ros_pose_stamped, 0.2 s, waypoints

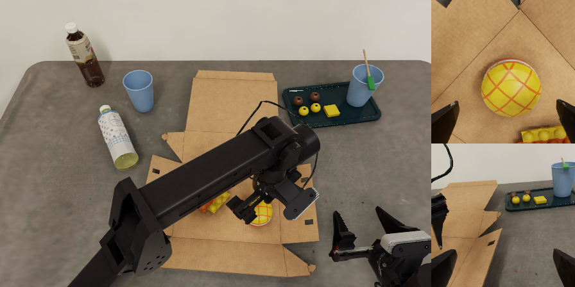R 239 -271 138, 96 18 -21, 15 -98 -15, 89. L 294 -93 74, 2 -1 -100, -67 74 -2, 89. Camera 1 -4 718, 57 2 -82, 1 -100 -1
right_pose: {position: {x: 0.2386, y: -0.2708, z: 0.1376}, orientation: {x: -0.778, y: -0.012, z: -0.620, w: 0.103}}
right_gripper: {position: 0.0886}
left_pose: {position: {x: 0.2943, y: -0.0932, z: 0.0741}, orientation: {x: -0.358, y: 0.934, z: -0.007, w: 0.007}}
left_gripper: {position: 0.0886}

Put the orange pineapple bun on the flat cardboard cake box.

left_pose: {position: {x: 0.2921, y: -0.0915, z: 0.0719}, orientation: {x: -0.358, y: 0.934, z: 0.000, w: 0.000}}
